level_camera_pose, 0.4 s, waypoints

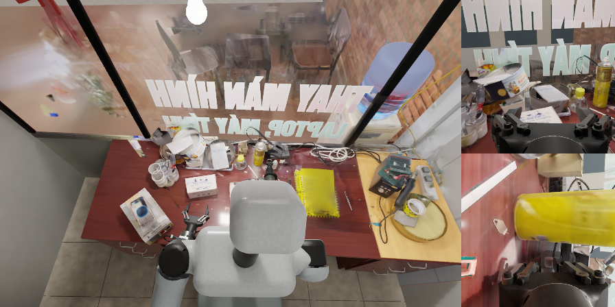R 225 1406 819, 7 32 94, -2 -95 32, 22. L -182 1184 420, 17 26 95, 98 1 -18, 89. Camera 1423, -2 86 52, 100 2 0
R556851455507532594498405532022 L454796355517526595598501482089

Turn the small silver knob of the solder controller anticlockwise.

R556855457507535594499406535020
